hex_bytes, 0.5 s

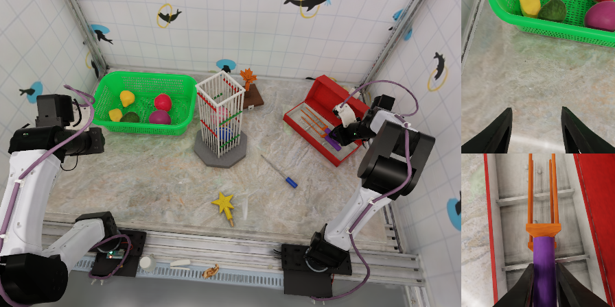R 389 763 554, -30 82 48, 86 1 52, 17. L -371 629 418, -7 83 56, 99 0 13, 40. Camera 829, 2 85 52, 100 -2 0

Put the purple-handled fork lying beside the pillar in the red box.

7FE80380480480B7FBA4B800800800800800800959
